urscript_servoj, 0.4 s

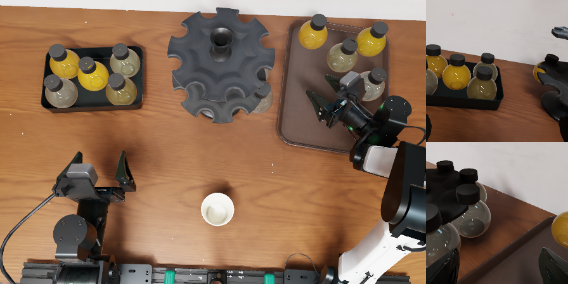R joints -14 114 44 54 -55 -14, 455 -231 138, 75 64 -15, 65 -76 3, 60. L joints 1 0 1 -7 1 -10, 243 252 193, 100 1 -8, 2 -99 16, 93. Camera 37 26 905, 33 0 -94, 3 -100 2
servoj([-0.2415, 1.9868, 0.7733, 0.9481, -0.9559, -0.2398]) # right
rq_move(92) # right
servoj([0.0099, -0.0017, 0.0145, -0.1176, 0.0201, -0.1721]) # left
rq_move(2) # left

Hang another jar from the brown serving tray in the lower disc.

servoj([-0.3653, 1.9479, 0.7478, 0.8936, -0.8134, -0.2196]) # right
rq_move(93) # right
